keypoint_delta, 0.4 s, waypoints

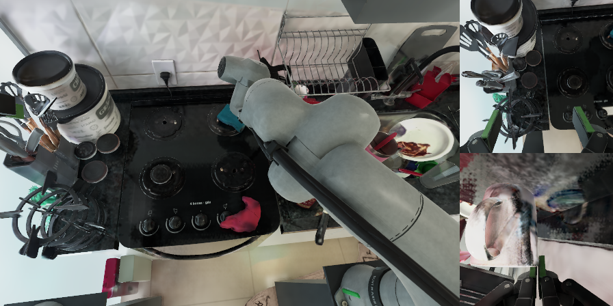R 288 695 701, 85 45 26, -41 28 87, 6. L -375 322 239, -5 87 48, 100 1 7, 91. Camera 790, 4 88 48, 100 -5 0

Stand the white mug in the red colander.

R496493495493509510497504500
